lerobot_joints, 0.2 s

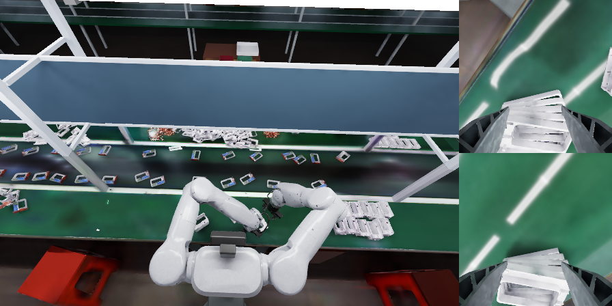R joints 22 -50 -70 -95 -156 15 -38, 347 -242 76, -14 17 -98, -76 -65 0, 54. L joints -4 -99 35 -97 32 -20 -44, 267 -147 77, 13 -15 -98, 76 65 0, 53. Camera -98 0 1263, 62 1 -79, 3 -100 1
{"right_j1.pos": 22.5, "right_j2.pos": -49.8, "right_j3.pos": -69.6, "right_j4.pos": -95.2, "right_j5.pos": -156.4, "right_j6.pos": 15.0, "right_j7.pos": -37.6, "right_grip.pos": 65, "left_j1.pos": -4.1, "left_j2.pos": -98.7, "left_j3.pos": 35.4, "left_j4.pos": -97.0, "left_j5.pos": 31.6, "left_j6.pos": -19.9, "left_j7.pos": -44.4, "left_grip.pos": 64}

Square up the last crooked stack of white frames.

{"right_j1.pos": 19.5, "right_j2.pos": -50.8, "right_j3.pos": -69.2, "right_j4.pos": -93.8, "right_j5.pos": -157.3, "right_j6.pos": 14.9, "right_j7.pos": -35.7, "right_grip.pos": 61, "left_j1.pos": -1.9, "left_j2.pos": -99.4, "left_j3.pos": 37.0, "left_j4.pos": -95.6, "left_j5.pos": 33.1, "left_j6.pos": -18.4, "left_j7.pos": -43.9, "left_grip.pos": 61}
